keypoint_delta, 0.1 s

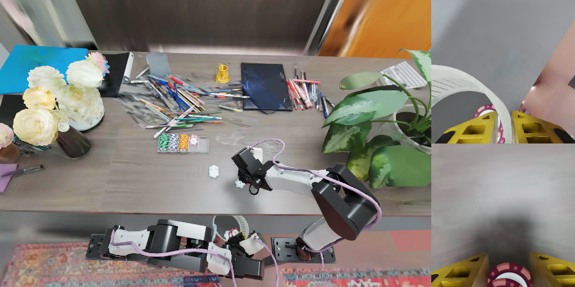R 154 856 383, 3 87 49, 99 2 -10, 30. L 131 962 154, 35 71 61, 59 34 -74, 10. Camera 869, 2 86 52, 100 -2 0

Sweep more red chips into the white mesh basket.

R489501450511512479502510477 L500500500497498504503502496
